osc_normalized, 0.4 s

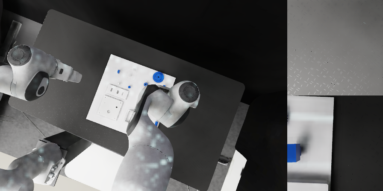R 531 -255 98, -1 0 -100, 4 -100 0, 43. L 449 268 142, -1 -1 -100, 0 -100 1, 28. Camera 448 -132 910, 4 2 -100, 35 -94 0

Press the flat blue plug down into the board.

[-0.257, -0.232, 0.069, -0.005, -0.008, 0.005, -0.11, 0.000, 0.000, 0.000, 0.000, 0.000, 0.000, 0.24]
